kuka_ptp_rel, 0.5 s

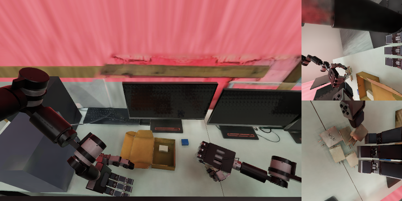R joints 96 -27 -140 -83 19 -29 9, 323 -303 55, 9 -23 -97, -93 -36 0, 13, tips -112 -70 127, -103 -104 125, -65 -103 118, -43 -122 112. L joints -157 -76 34 103 -54 -68 -22, 247 99 156, -12 -99 1, -54 6 -84, 114, tips -111 42 144, -161 175 129, -136 197 129, -109 215 122. Torso joints 100. Base. Camera 43 -1 883, 69 1 -73, 0 -100 0

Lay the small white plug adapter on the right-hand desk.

R: PTP_REL {A1 -9.93, A2 5.42, A3 5.13, A4 13.49, A5 9.20, A6 -16.02, A7 -1.16}
R: GRIP(11.6)
